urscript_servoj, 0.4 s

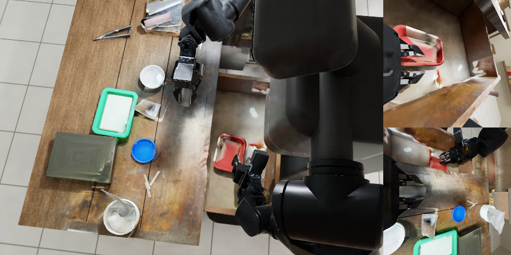R joints -7 -52 48 -132 4 50 48, 263 -106 58, 1 50 -87, 100 -2 0, 31. L joints 34 25 -32 -88 -46 -13 -29, 34 40 -145, 5 -67 -74, -98 12 -17, 40. Camera 203 248 948, 3 -28 -96, -99 -11 0
servoj([-0.1195, -0.9102, 0.8343, -2.3076, 0.0631, 0.8745, 0.8439]) # right
rq_move(181) # right
servoj([0.5984, 0.4438, -0.5536, -1.5286, -0.8000, -0.2233, -0.5042]) # left
rq_move(159) # left

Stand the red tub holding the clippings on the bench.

rq_move(255) # right
servoj([0.5852, 0.4360, -0.5600, -1.5025, -0.8019, -0.2313, -0.4950]) # left
rq_move(255) # left
